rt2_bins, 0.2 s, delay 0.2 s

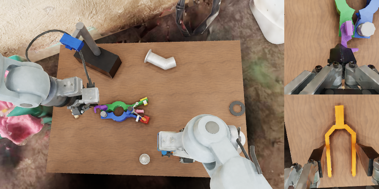R 205 -226 114, 0 13 -99, 100 -1 0, 46. L 337 50 129, 7 -26 -96, -99 -11 -4, 0. Camera 147 -199 967, 26 11 -96, 3 -99 -11

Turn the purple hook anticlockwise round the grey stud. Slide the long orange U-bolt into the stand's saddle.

0 141 146 148 157 129 132 171 118 114 150 109 127 125 202
